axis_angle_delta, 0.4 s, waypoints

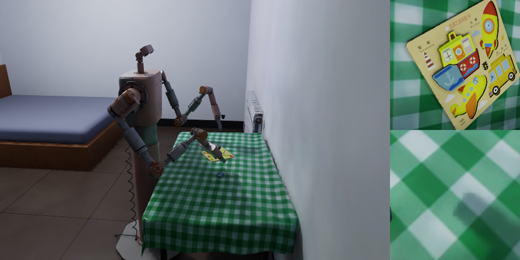R 499 -105 64, 51 42 -75, 65 -76 2, 73. L 492 225 155, 30 -49 -82, -1 -86 51, 78. Camera 513 -1776 863, -10 93 -34, 99 10 0

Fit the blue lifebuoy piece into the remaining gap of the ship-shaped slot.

right position: 1.2 -9.4 -1.1; rotation: 0.07 -0.06 -1.00 15.8; gripper: 7.1
left position: 0.0 0.0 0.0
